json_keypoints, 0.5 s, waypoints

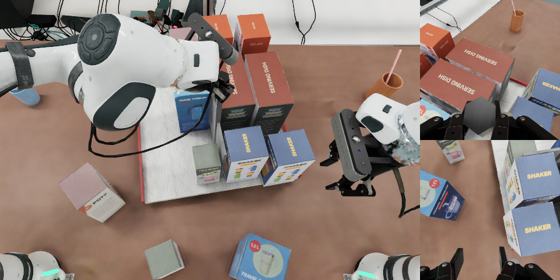R 215 -268 362, -1 27 -96, 100 3 0, 52. L 426 -32 416, 40 -53 -75, -80 -59 0, 34. Camera 23 10 926, 44 -1 -90, 0 -100 2
{"right": {"points": [215.7, -300.7, 477.8, 178.5, -268.9, 362.4, 251.0, -266.7, 362.4]}, "left": {"points": [378.2, 31.7, 506.1, 404.1, -48.2, 416.3, 447.2, -16.4, 416.4]}}

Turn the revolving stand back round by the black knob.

{"right": {"points": [215.6, -300.8, 477.8, 178.7, -268.9, 362.4, 250.8, -266.7, 362.5]}, "left": {"points": [426.5, -33.5, 511.3, 467.3, -107.1, 425.1, 483.4, -95.0, 424.8]}}
